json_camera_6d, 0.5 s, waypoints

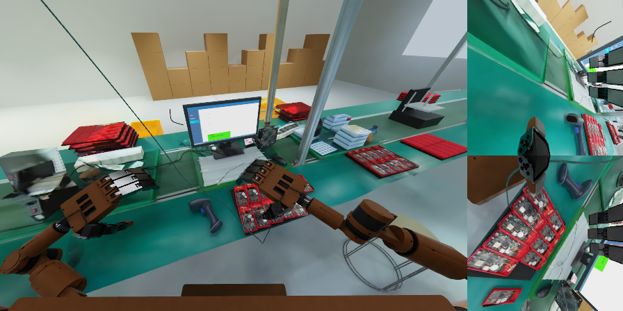R 116 193 619, 4 73 68, -3 68 -73, 114, tips -129 -29 147, -226 -162 111, -203 -195 108, -176 -221 95. L -425 225 622, 1 54 84, -1 -84 54, 121, tips -131 38 143, -217 178 106, -191 208 105, -161 233 94. Base. Camera 672, 0 -79 -61
{"right": {"position": [0.116, 0.193, 0.619], "rotation": [0.999, -0.007, -0.052, -0.033, 0.683, -0.730], "gripper": 0.114, "thumb": [-0.129, -0.029, 0.147], "index": [-0.226, -0.162, 0.111], "middle": [-0.203, -0.195, 0.108], "ring": [-0.176, -0.221, 0.095]}, "left": {"position": [-0.425, 0.225, 0.622], "rotation": [-1.000, 0.015, 0.002, -0.012, -0.839, 0.544], "gripper": 0.121, "thumb": [-0.131, 0.038, 0.143], "index": [-0.217, 0.178, 0.106], "middle": [-0.191, 0.208, 0.105], "ring": [-0.161, 0.233, 0.094]}, "base": [0.000, 0.000, 0.000]}

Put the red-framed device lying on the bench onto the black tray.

{"right": {"position": [0.116, 0.193, 0.618], "rotation": [0.999, -0.008, -0.049, -0.030, 0.685, -0.728], "gripper": 0.114, "thumb": [-0.129, -0.030, 0.147], "index": [-0.225, -0.162, 0.112], "middle": [-0.203, -0.194, 0.109], "ring": [-0.175, -0.220, 0.096]}, "left": {"position": [-0.425, 0.226, 0.622], "rotation": [-1.000, 0.015, 0.002, -0.011, -0.837, 0.547], "gripper": 0.121, "thumb": [-0.132, 0.038, 0.143], "index": [-0.216, 0.177, 0.107], "middle": [-0.191, 0.208, 0.106], "ring": [-0.160, 0.232, 0.095]}, "base": [0.019, -0.012, 0.049]}
